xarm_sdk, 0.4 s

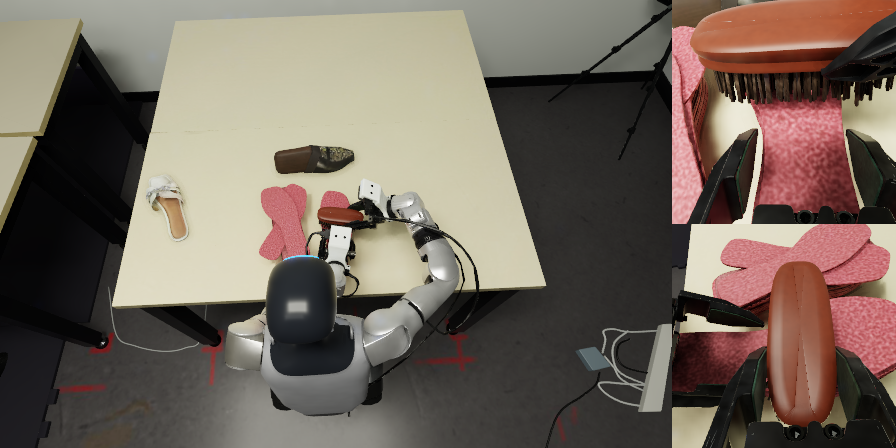R 339 -90 136, 14 85 -50, 98 -18 -2, 43. L 298 -61 90, 87 -10 -48, -17 -98 -9, 59. Camera -139 -43 1031, 46 -1 -89, -5 -100 -1
right.set_servo_cartesian([338.6, -90.0, 135.6, -177.3, -59.7, 77.3])
right.set_gripper_position(444)
left.set_servo_cartesian([298.1, -60.6, 89.9, -169.4, -60.6, -18.9])
left.set_gripper_position(616)

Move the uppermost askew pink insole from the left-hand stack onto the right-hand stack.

right.set_servo_cartesian([338.5, -88.6, 124.5, -177.1, -60.2, 78.0])
right.set_gripper_position(0)
left.set_servo_cartesian([297.5, -60.5, 86.2, -175.7, -63.9, -14.9])
left.set_gripper_position(471)
